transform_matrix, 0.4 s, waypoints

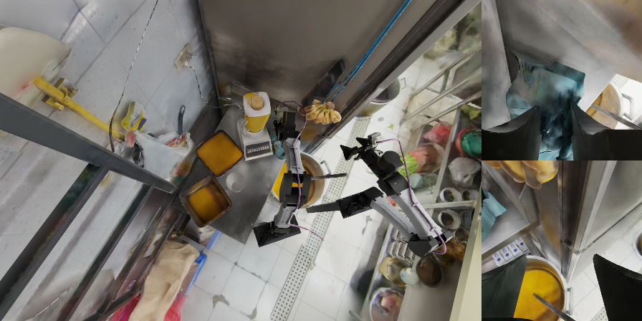R 273 -194 213, 96 12 -25, 12 -99 0, 83. L 456 53 89, 54 -16 -82, -13 -99 11, 28. Camera 98 386 1156, 25 -7 -96, -30 -95 -1
right matrix: 0.249 0.122 0.961 0.273 0.031 -0.993 0.118 -0.194 0.968 0.000 -0.251 0.213; gripper: 0.083
left matrix: 0.829 -0.126 0.545 0.456 -0.042 -0.986 -0.164 0.053 0.557 0.113 -0.822 0.089; gripper: 0.028

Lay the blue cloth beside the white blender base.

right matrix: 0.248 0.122 0.961 0.273 0.031 -0.993 0.118 -0.194 0.968 0.000 -0.250 0.213; gripper: 0.084
left matrix: 0.804 -0.131 0.580 0.481 -0.029 -0.983 -0.182 0.044 0.594 0.129 -0.794 0.077; gripper: 0.000
